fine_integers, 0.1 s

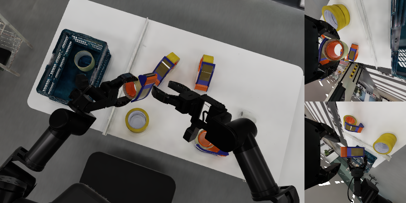R 487 -43 288, 32 83 -46, -54 56 63, 83. L 473 59 183, 54 -55 -64, 74 -5 67, 85. Camera 235 -78 1293, 18 4 -98, 30 -96 1
48669,-4327,28829,-4619,22403,11662,8349,47315,5870,18350,18065,13646,1303,8476

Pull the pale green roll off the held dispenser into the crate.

48644,-4169,28690,-4622,22406,11661,8370,47243,5711,18457,18038,13569,1283,4349
